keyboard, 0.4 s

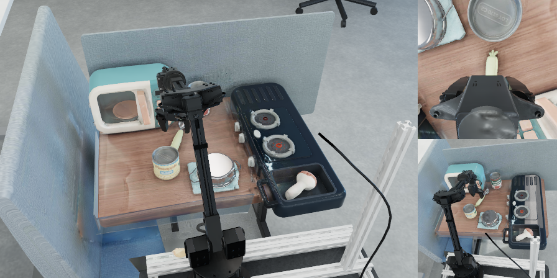R -85 691 802, 4 100 1, -99 4 16, 49. Camera 763, 0 67 74, 100 0 0

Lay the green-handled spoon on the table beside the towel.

> a2 f12 w8 j1
